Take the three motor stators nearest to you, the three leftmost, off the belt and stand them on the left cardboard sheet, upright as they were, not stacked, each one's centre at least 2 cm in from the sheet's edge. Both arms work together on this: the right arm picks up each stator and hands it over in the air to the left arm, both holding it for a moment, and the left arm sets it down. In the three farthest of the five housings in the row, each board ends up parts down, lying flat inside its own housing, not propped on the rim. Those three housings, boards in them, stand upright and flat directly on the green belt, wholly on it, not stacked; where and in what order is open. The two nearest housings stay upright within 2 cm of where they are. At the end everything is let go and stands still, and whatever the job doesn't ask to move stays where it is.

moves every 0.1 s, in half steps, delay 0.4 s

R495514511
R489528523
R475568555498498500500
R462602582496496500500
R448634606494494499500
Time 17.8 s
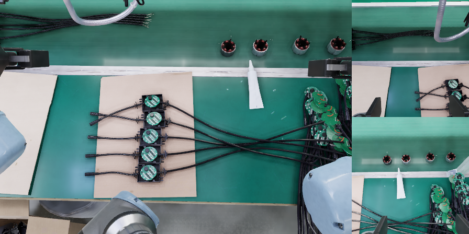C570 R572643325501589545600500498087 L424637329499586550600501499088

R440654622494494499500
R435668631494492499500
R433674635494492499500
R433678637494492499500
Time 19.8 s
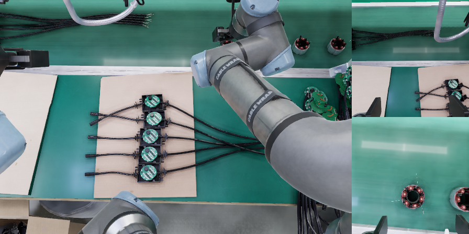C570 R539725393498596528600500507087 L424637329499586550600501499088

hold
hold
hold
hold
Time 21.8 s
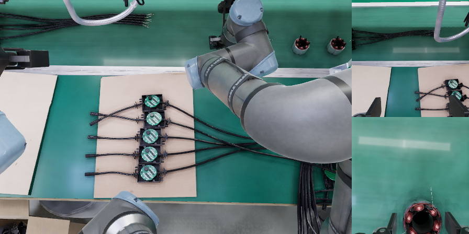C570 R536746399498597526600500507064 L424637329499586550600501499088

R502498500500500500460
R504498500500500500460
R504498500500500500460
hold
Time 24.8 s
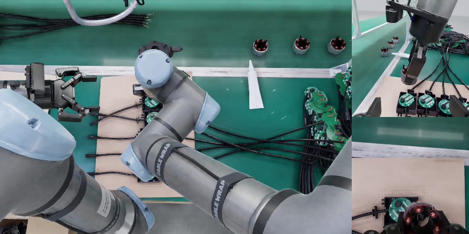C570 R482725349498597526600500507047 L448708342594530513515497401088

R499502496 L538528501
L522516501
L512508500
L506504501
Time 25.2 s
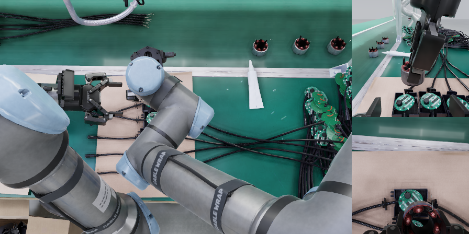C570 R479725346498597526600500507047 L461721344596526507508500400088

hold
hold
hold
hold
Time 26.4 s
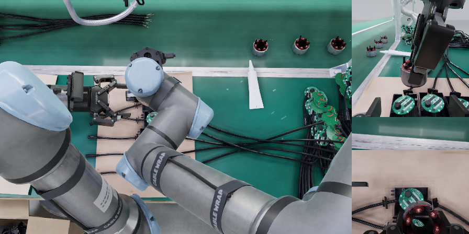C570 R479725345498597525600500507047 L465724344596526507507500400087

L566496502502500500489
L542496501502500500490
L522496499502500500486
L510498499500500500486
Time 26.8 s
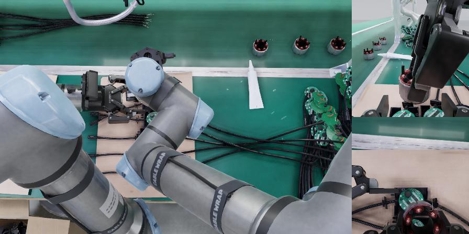C570 R479725345498597525600500507047 L476724345596526507507499400071

L504498499500500500460
L502498500500500500460
L500498500500500500460
L500498500500500500460
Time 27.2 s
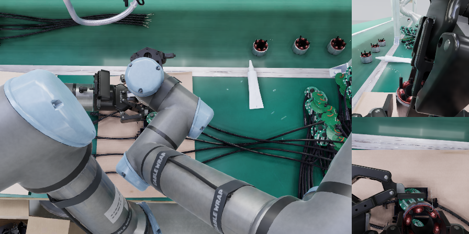C570 R479725345498597525600500507047 L482724345596526507507500400060

L500500500500500500460
L500500500500500500460
R500500500500500500517 L500500500500500500460
R500500500500500500517
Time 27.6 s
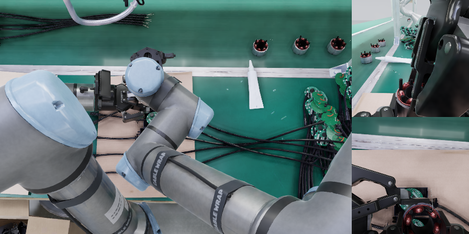C570 R479725345498597525600500507047 L483723345596526507507500400047

R500500500500500500517
R500500500500500500517
R500482496500500500520
R501464490500500500505
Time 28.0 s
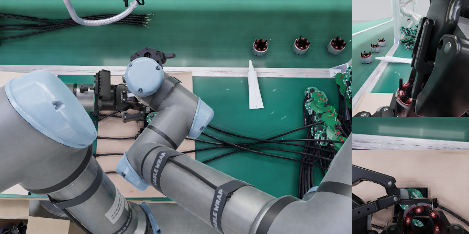C570 R479725345498597525600500507047 L483723345596526507507500400047

R523434493500500500510 L478500497
R545410498500500500510 L456502497
R589434527500500500507 L402504498
R630464557500500500506 L353506500
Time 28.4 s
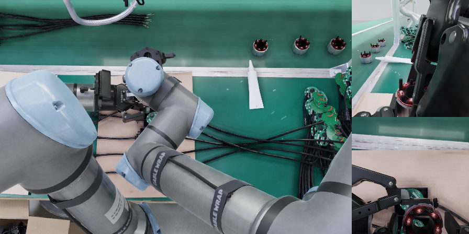C570 R479725345498597525600500507064 L483723345596526507507500400047

R663496581 L311504509
R684520595 L284502517
R693532603 L269500528
R698540605 L260500533
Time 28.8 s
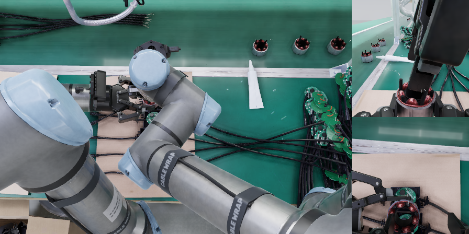C570 R484716346498597525600500507073 L478724345596526507507500400047

R700542608 L258500534
R702544608 L256500536
R700542612 L254498536
R699542614 L253498538
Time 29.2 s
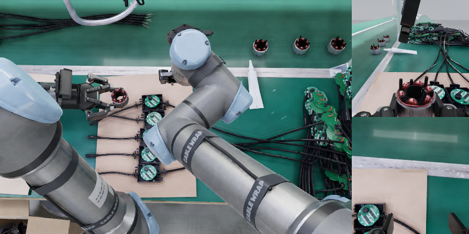C570 R504717357498597526600500507074 L454724347596526507507500400047

R695544619 L256502536
R690544626 L258506536
R670542624 L287532530
R652540620 L316556523
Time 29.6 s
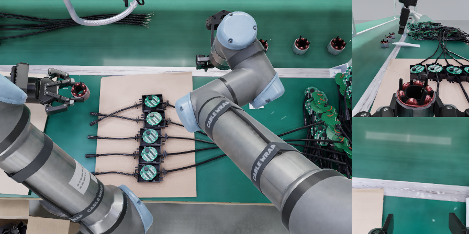C570 R528722370498597525600500507074 L425724352596526507507500400047

R617534599 L367578516
R589526578 L408594507
R556518551 L445588503
R534512531 L470578500
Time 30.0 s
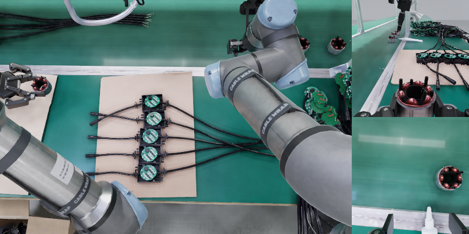C570 R550727385498597525600500507074 L396725356596526507507500400047

R518508514 L482554500
R509506507 L490534499
R504504502 L494520499
L496512498
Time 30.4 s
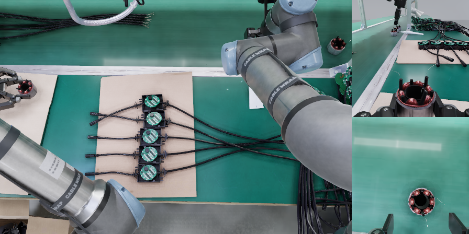C570 R562730395498597526600500507074 L384734358596525507507500400047

L496508498
L496504498
L498504498
hold
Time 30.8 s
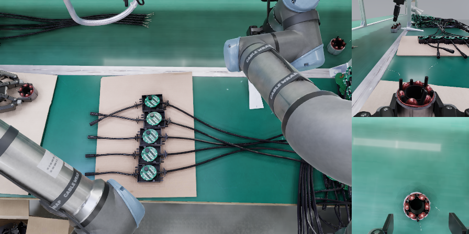C570 R564731397498597526600500507074 L382739358596525507507500400047

hold
hold
hold
R498514500 L500500500500500500521
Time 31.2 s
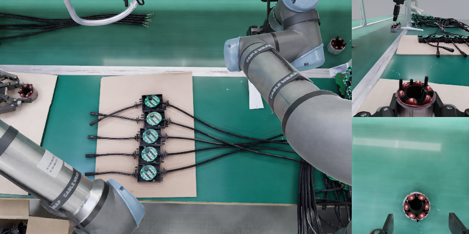C570 R564731397498597525600500507074 L382740358596525507507500400047

R496530500 L500498500500500500521
R495556505 L500498500500500500521
R495578511 L500498500500500500521
R494582515500500500494 L500498502500500500514
R496582518500500500494 L500500502
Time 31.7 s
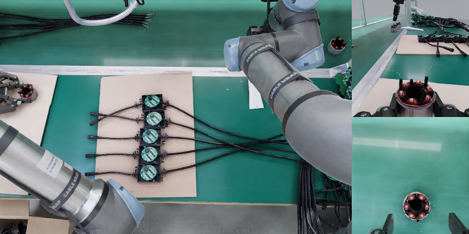C570 R564731397498597525600500507074 L382740358596526507507500400047

R496568516500500500490
R496552514500500500490
R497532510502500500486
R499518506502500500488
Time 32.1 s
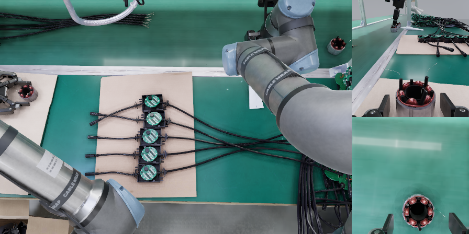C570 R563739398498597525600500507074 L382740358596526507507500400068

R500508504502500500460
R500502502500500500460
R500502500500500500460
R500500500500500500460
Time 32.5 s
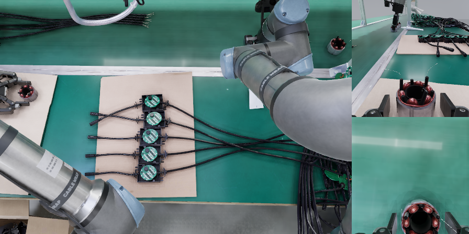C570 R563746399498597525600500507064 L382740358596526507507500400068

R500500500500500500460
R500500500500500500460
R500482498500500500460 L498480498
R500464496 L498460498
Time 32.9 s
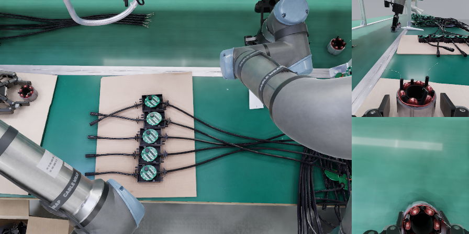C570 R563746400498597526600500507048 L382740358596526507507500400068

R484424480 L498406498
R468384468 L496358498
R423390440 L546358490
R383408417 L597374482
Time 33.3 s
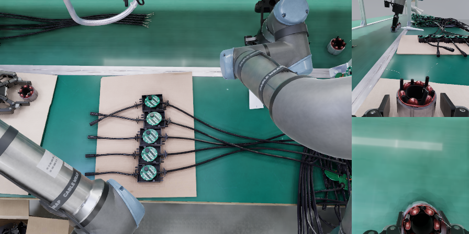C570 R563746399498597526600500507048 L382740358596525507507500400068

R349436401 L653418473
R328458390 L693458468
R319470383 L714486464
R313476380 L726504462
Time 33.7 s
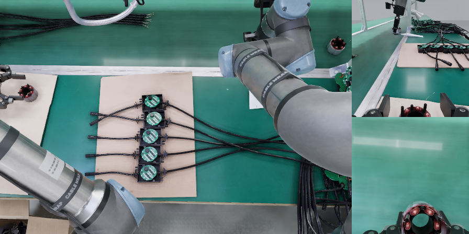C570 R559736396498597525600500507048 L383727357597525507507500400068

R311480380 L733512460
R309480379 L735516459
R309482379 L737518459
R310482378 L737518459
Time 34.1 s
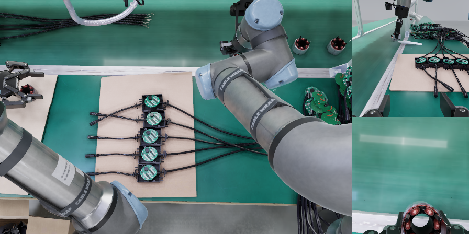C570 R539730383498597525600500507048 L404719354597525507507500400068

R309484379 L721518461
R309484379 L704516463
R325484387 L661512470
R339486397 L626510477
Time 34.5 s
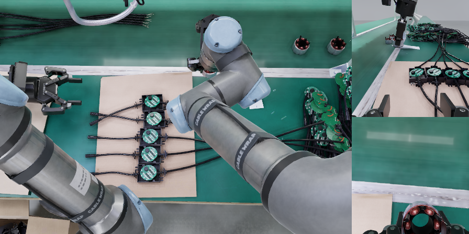C570 R516728369498597525600500507048 L432721350596525507507500400068

R373488418 L581506484
R403490438 L548502490
R436490460 L525500495
R461492477 L512500498
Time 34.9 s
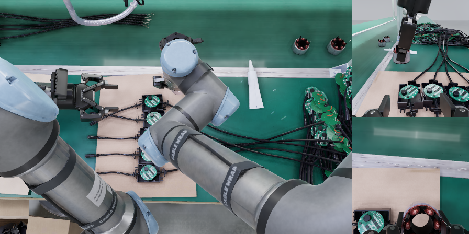C570 R494727355498597525600500507048 L457724346596525507507500400068

R479492489 L506500499
R489494495
R494494499
R496494500
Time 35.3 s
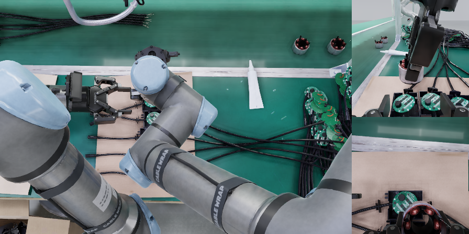C570 R481726346499597525600500507048 L464724344596525507507500400068

R498494502
R498496502
hold
hold
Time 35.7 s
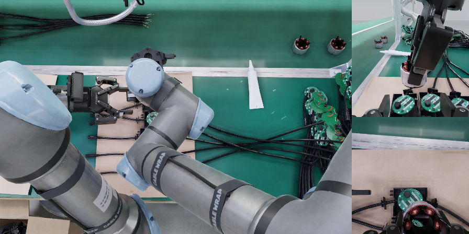C570 R479726345498597526600500507048 L465724344596526507507500400068

hold
hold
L518498502
L538498503
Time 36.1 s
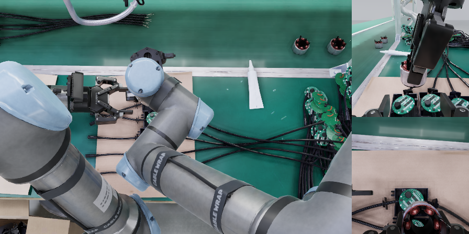C570 R479725345498597526600500507048 L465724344596526507507500400068

L576498505
L606498505
L606498505
L596498504
L568498502500500500492
L542498501500500500492
L522500501500500500485
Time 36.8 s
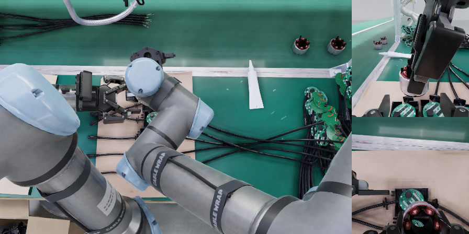C570 R479725345498597526600500507048 L472724345596526507507500400068

L512500500500500500485
L506500501500500500460
L502500500500500500460
L502500500500500500460
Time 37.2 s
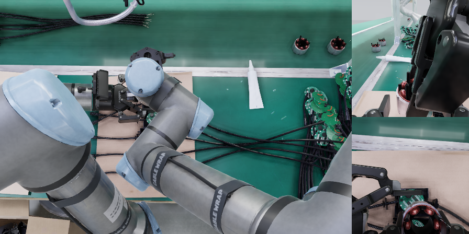C570 R479725345498597526600500507048 L481724345596526507507500400064

L500500500500500500460
L500500500500500500460
L500500500500500500460
R500500498500500500516 L500500500500500500460
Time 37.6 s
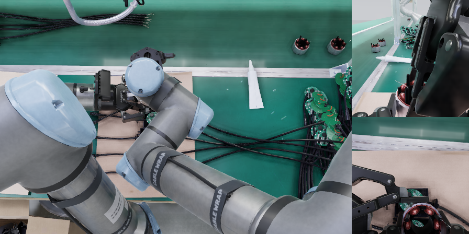C570 R479725345498597526600500507048 L482724345596526507507500400049

R500500498500500500516
R500500498500500500516
R500500498500500500516
R501482494500500500519
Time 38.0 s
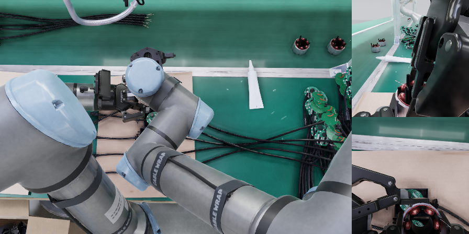C570 R479725346498597526600500507048 L482724345596526507507500400047

R499462490500500500505
R525432491500500500510 L482500498
R549406494500500500510 L464500498
R598426518500500500508 L414502493
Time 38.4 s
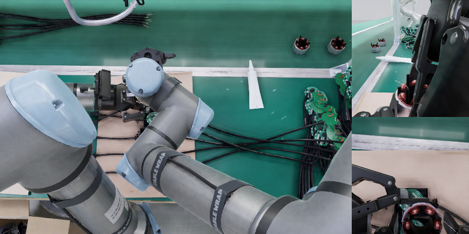C570 R479725345498597526600500507063 L483724345596526507507500400047

R642454542500500500507 L370504490
R676486562 L331506485
R698510573 L305504480
R710520581 L290502474
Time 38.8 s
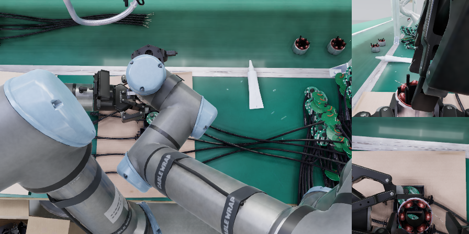C570 R482719344498597526600500507069 L481724345596526507507500400047

R715526583 L280500471
R717528584 L276498468
R717532584 L274498466
R719532584 L273498466
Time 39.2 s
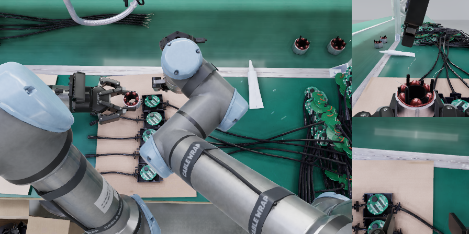C570 R501715351498597526600500507073 L463724344596526507507500400047

R719532584 L273498466
R719532586 L273498466
R719532586 L273498466
R719532588 L280504467
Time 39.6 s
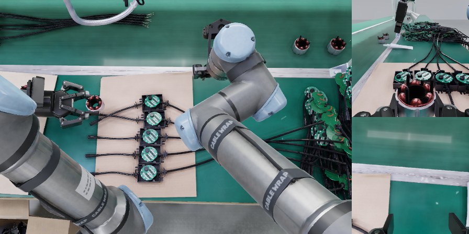C570 R526719361498597526600500507073 L437724340596526507507500400047

R719532590 L286512467
R713534599 L318540471
R708536609 L350566477
R686536612 L393582483
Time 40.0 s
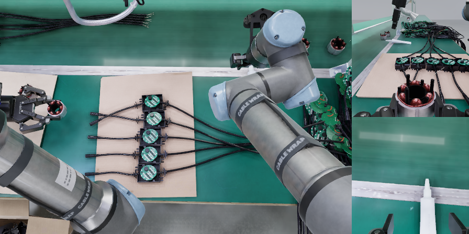C570 R552722371498597525600500507073 L409724337596526507507500400047

R665536611 L429590489
R627530594 L459580493
R595526576 L476570495
R560518552 L486548496
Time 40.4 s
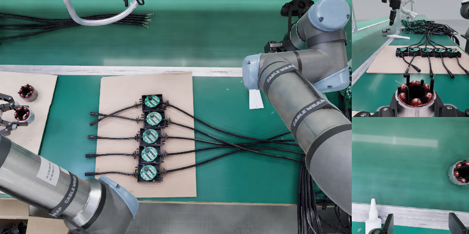C570 R577726383498597526600500507073 L387727334596526507507500400047

R536512531 L492532497
R520506517 L496518498
R511504507 L496510500
R507502505 L498506500
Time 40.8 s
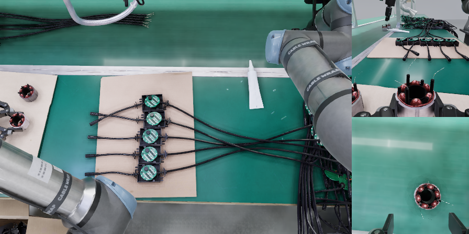C570 R594730394498597526600500507073 L381737333596526507507500400047

R504502502 L498504500
L498504500
L498502498
hold
